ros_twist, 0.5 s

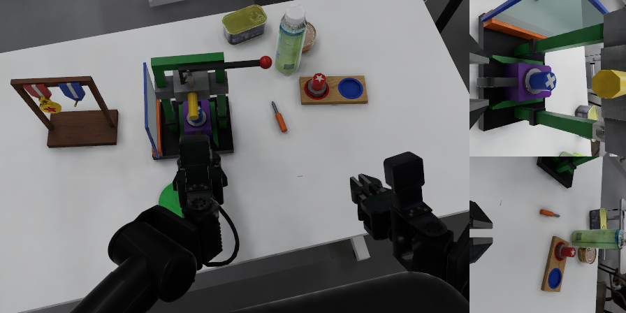R 376 -235 116, 76 14 -64, 18 -98 0, 10. L 494 45 65, 81 -4 -58, -6 -100 -1, 39. Camera 136 32 900, 39 -6 -92, -16 -99 0

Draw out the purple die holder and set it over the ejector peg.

right_twist: {linear: {x: 0.000, y: 0.000, z: 0.000}, angular: {x: 0.00, y: 0.00, z: 0.00}}
right_gripper: {position: 0.010}
left_twist: {linear: {x: 0.007, y: 0.000, z: -0.006}, angular: {x: 0.00, y: 0.00, z: 0.00}}
left_gripper: {position: 0.040}
